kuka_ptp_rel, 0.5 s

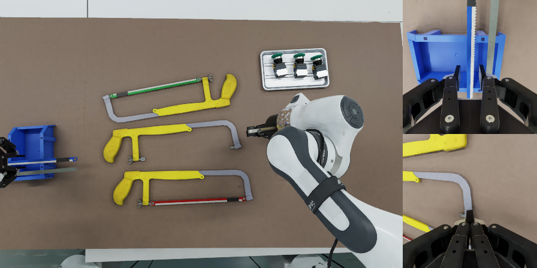R joints 20 4 -4 -130 35 135 -13, 496 -185 75, -3 42 -91, 10 -90 -42, 1. L joints -9 -19 15 -147 5 129 93, 412 510 110, 0 0 -100, -100 -7 0, 31. Camera 421 -15 889, 9 -2 -100, -1 -100 2

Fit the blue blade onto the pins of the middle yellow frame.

R: PTP_REL {A1 0.05, A2 0.00, A3 -0.03, A4 -0.04, A5 0.02, A6 0.04, A7 -0.01}
R: GRIP(0.4)
L: PTP_REL {A1 0.50, A2 0.39, A3 -0.42, A4 0.20, A5 -0.40, A6 -0.03, A7 -0.07}
L: GRIP(30.1)
